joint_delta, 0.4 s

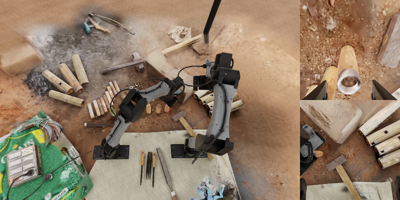R joints -14 76 98 -85 -5 -10, 268 -280 403, 45 -2 -89, -3 -100 0, 98. L joints -49 131 106 -58 1 -3, 306 -127 132, 7 -11 -99, -73 -69 2, 47. Camera -158 -1 1064, 46 0 -89, -2 -100 0

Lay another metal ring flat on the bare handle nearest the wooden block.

L502517572443500499501
